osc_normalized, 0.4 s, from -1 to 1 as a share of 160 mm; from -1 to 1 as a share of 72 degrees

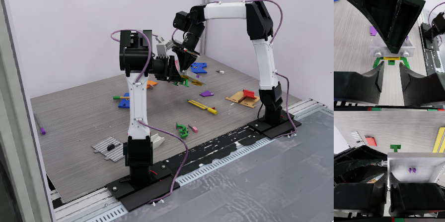R 305 -87 179, -3 54 -84, -16 -83 -53, 4. L 296 -58 151, -9 -95 -30, -95 0 31, 34. Camera -726 720 745, 71 -50 -50, -58 -82 0

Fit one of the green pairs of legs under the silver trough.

[-0.003, -0.024, 0.025, 0.002, -0.003, -0.005, 1.00, 0.032, 0.186, 0.073, 0.006, 0.008, 0.005, 0.21]
